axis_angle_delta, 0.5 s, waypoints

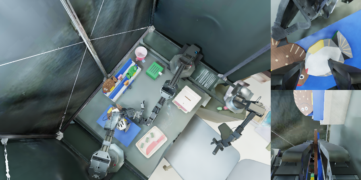R 150 121 91, 99 14 0, 0 2 -100, 7. L 110 209 110, -8 3 -100, -90 43 9, 51. Camera -40 195 1511, 14 -17 -97, -78 -62 -1

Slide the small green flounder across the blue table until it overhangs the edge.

right rotation: -0.58 0.66 0.49 0.8; gripper: 0.0
left position: -2.1 1.2 -0.7; rotation: 0.89 0.44 -0.11 2.1; gripper: 5.1
